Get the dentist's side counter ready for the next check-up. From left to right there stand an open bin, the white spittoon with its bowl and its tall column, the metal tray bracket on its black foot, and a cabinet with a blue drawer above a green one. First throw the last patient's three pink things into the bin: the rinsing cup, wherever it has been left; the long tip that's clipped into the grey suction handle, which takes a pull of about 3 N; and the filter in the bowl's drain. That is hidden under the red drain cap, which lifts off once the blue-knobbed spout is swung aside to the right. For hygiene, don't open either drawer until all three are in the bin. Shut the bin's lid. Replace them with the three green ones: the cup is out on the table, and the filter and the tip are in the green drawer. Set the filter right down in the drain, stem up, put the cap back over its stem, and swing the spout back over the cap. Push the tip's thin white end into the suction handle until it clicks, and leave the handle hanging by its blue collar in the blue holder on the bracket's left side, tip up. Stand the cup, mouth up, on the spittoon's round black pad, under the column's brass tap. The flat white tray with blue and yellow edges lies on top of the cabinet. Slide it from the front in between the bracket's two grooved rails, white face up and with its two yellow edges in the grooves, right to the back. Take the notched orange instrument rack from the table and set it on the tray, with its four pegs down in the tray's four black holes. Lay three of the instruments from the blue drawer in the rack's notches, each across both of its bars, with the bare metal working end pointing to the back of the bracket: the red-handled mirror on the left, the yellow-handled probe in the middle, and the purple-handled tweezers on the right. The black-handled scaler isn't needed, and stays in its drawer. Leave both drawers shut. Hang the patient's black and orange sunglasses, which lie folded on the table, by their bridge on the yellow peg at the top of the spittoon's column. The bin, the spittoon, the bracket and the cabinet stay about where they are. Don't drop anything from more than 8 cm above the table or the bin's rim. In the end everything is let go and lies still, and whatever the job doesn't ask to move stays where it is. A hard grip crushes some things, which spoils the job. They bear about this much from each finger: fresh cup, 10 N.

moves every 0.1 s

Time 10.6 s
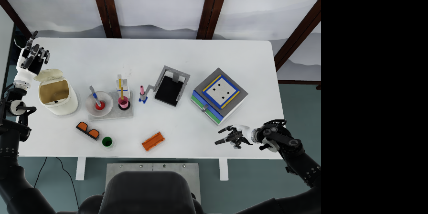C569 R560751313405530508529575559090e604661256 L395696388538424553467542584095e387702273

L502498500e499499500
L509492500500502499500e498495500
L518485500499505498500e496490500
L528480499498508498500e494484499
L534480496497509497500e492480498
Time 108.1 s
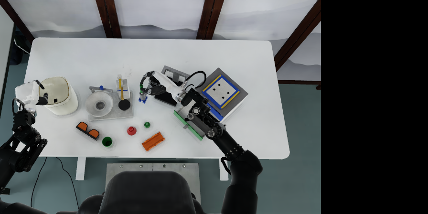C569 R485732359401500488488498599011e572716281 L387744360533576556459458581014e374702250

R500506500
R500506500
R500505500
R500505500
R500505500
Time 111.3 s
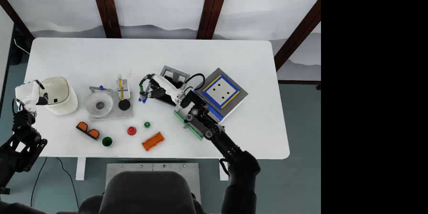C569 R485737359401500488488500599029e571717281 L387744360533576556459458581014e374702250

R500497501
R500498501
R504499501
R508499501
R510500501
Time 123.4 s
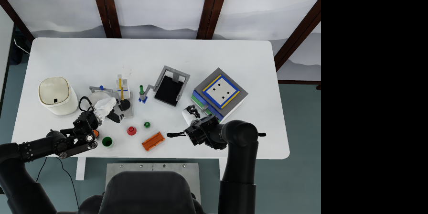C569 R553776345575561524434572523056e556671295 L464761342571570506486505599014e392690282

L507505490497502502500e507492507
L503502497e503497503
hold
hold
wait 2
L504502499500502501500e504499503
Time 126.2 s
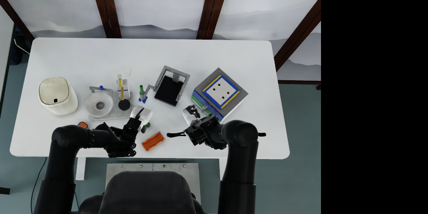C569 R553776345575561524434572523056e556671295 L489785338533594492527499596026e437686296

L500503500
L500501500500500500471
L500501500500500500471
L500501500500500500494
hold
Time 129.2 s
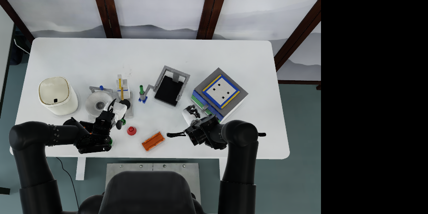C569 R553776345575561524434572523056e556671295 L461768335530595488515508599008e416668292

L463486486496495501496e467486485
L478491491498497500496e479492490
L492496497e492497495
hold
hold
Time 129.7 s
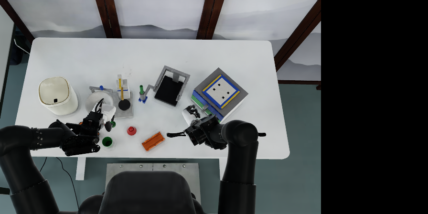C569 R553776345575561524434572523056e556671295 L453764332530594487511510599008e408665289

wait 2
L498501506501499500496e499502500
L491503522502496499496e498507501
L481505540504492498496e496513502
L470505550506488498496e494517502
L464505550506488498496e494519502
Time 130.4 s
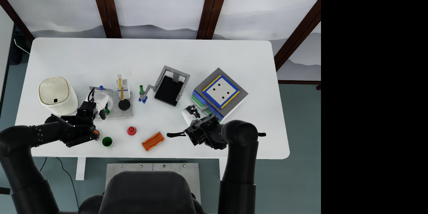C569 R553776345575561524434572523056e556671295 L444766349533594497500503600008e406670289

L465505541505490499496e495516501
L475503526504493500496e497511501
L490502510502497500496e498505500
L499501502
hold
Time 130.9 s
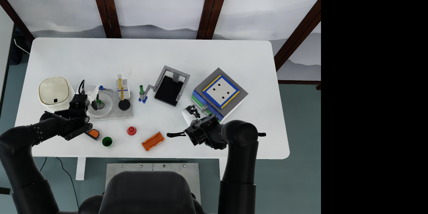C569 R553776345575561524434572523057e556671295 L436767358534594504491499600008e405674290

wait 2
L501504500
L501507500
L501508499
L501508500
L501508500e508500504
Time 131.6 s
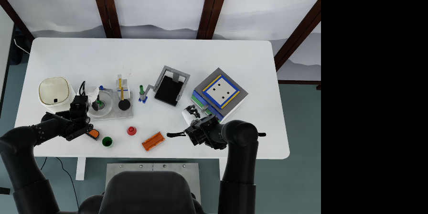C569 R553776345575561524434572523057e556671295 L436770358534594504491499600008e406676290

L501508499e509499504
L500505500
L500503500
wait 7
L499501499
L499503498499500501496
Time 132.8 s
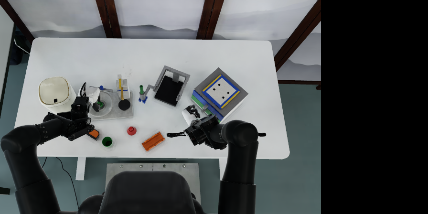C569 R553776345575561524434572523057e556671295 L436772358534594504491499600008e408676291

L499505499
L500506500
L500507499
L500507499e508500503
L499509499e509501503
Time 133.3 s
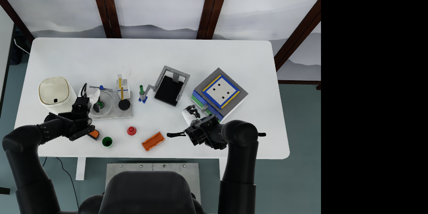C569 R553776345575561524434572523057e556671295 L436774358534594504491499600008e408677291

L500500500
L500500500500500500496
hold
L499502500
hold
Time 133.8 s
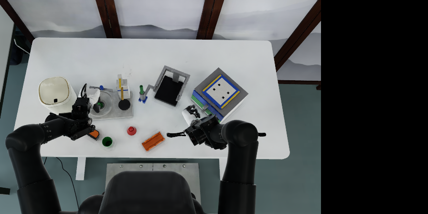C569 R553776345575561524434572523057e556671295 L436775358534594504491499600008e410677292

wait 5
L500502500
L500503500
L500504500
L500504500
L500504500
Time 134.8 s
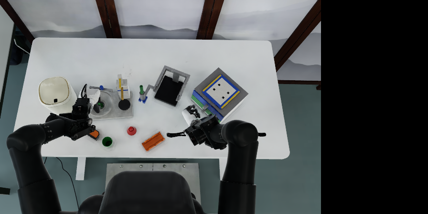C569 R553776345575561524434572523057e556671295 L436776358534594504491499600008e410678292

L500504500
L500503499500500500527
L500503498500500500527e505498502
L500503498500500501517e505498502
L501501499499501501505
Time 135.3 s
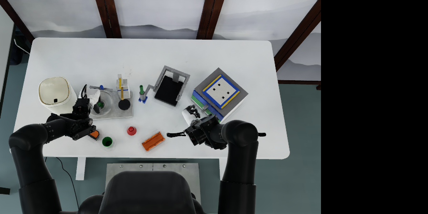C569 R553776345575561524434572523057e556671295 L435777358534594505490499599024e412678293

L501502498
L501502498
L501501498
L500492498
L500482498
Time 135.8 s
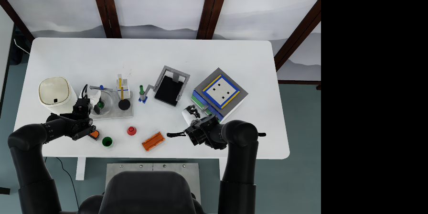C569 R553776345575561524434572523057e556671295 L436775357534594503491500600025e411676292

L498475502
L498474503
L498479503501499500507
L498483503501499500507
L499490502501500500505e504490499
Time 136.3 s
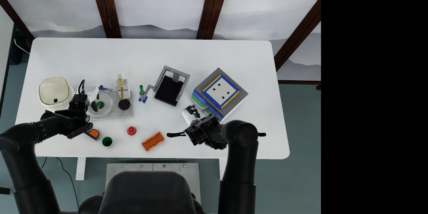C569 R553776345575561524434572523057e556671295 L436766357534594503491500600028e410669291

L499495503e505494500
L499498503
L499497503
L499497503
L499497503
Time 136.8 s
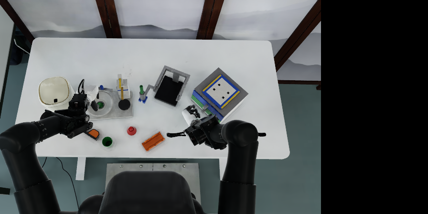C569 R553776345575561524434572523057e556671295 L436766357534594503491500600028e411668291

L499498502
hold
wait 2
L523507487498503494500e501502501
L574517454492512480500e503507503
L611517424487518469500e505512504
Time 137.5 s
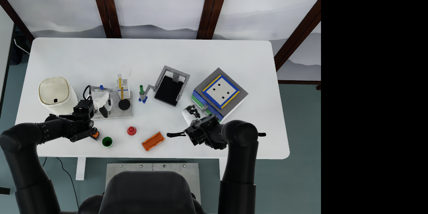C569 R553776345575561524434572523057e556671295 L455769346551586493502507600028e411669291

L591507431489514475500e504510504
L541501466495507489500e502506502
L510500492499502497500
hold
hold
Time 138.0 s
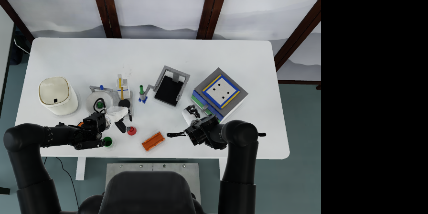C569 R553776345575561524434572523057e556671295 L471770333563576482513513598028e412672292

hold
L500509500500500500505
L500520499500500500505
L501526496
L501527495
L501520496
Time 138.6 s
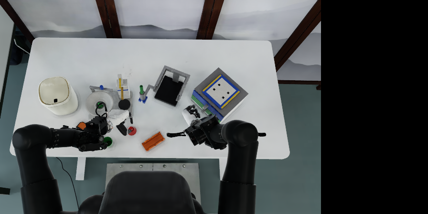C569 R553776345575561524434572523057e556671295 L471780332563576482512513598030e414679294

L500515497
L500508499
L500504498
L500501499500500500467
L500501499500500500467
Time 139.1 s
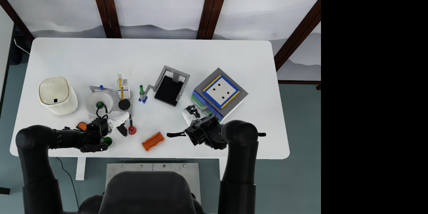C569 R553776345575561524434572523057e556671295 L471783332563576483512512598013e415681294

L500501498500500500490
L500501498500500500490
L500501499500500500490
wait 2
L500492501
L500483502e492489497
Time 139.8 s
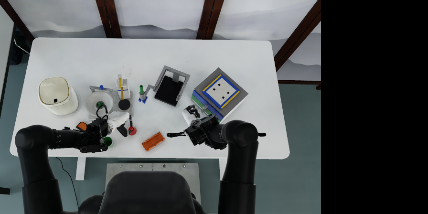C569 R553776345575561524434572523057e556671295 L471781331563576482513513598013e414680294

L500476505e490485496
L502475505
L502474504
L501473503
L501483503
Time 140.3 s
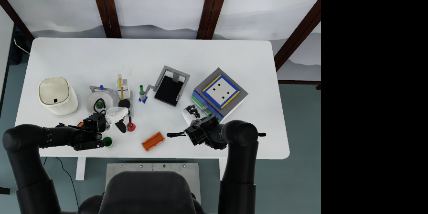C569 R553776345575561524434572523057e556671295 L471770332563576482513513598013e411673292

L501493502
L501498500
L501498501
L501497502
L501497502
L500498501
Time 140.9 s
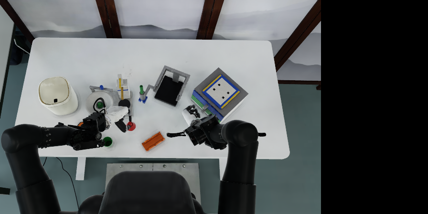C569 R553776345575561524434572523057e556671295 L471769333563576482512513598013e410672291

hold
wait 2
L493497510500498500490e496500498
L471490532500490500490e484500493
L442481555501481500490e470501487
L419476561501476500490e464502482
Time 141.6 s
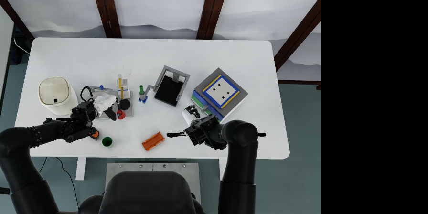C569 R553776345575561524434572523057e556671295 L456764347565576493495513599013e403672288

L416476551501477499490e467501481
L439483531501484499490e478501486
L473493511500493499490e490501493
L495499501
hold
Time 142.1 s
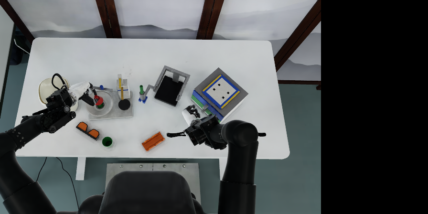C569 R553776345575561524434572523057e556671295 L436758358566575506477512597013e395673283

hold
hold
L499511499
L499522499
L499527498
L499527498500501502490
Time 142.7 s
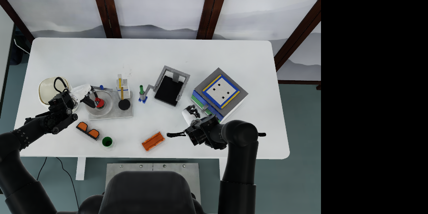C569 R553776345575561524434572523057e556671295 L436765358566575506477512597013e396677285

L500519499
L501512499
L500508500
L500508499
L500506499
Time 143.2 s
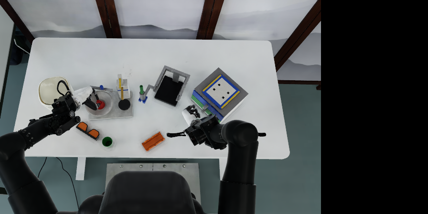C569 R553776345575561524434572523057e556671295 L436770358566575506477512597013e397680286

L500503499
L499503498500500500525
L499503498500500500525
L499503498499500500517
L499502499499500501506
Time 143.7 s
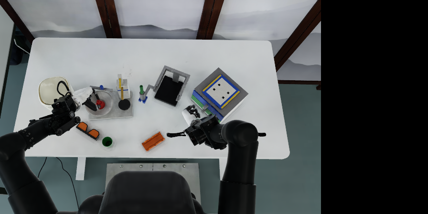C569 R553776345575561524434572523057e556671295 L436771358566575506477512597028e397680286

hold
hold
hold
L500491500
L500482500
L499477501
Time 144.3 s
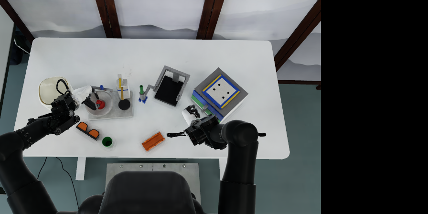C569 R553776345575561524434572523057e556671295 L436767358565576506477512597028e397677285

L500477501
L500476501
L500475500
L500484501
L500494501
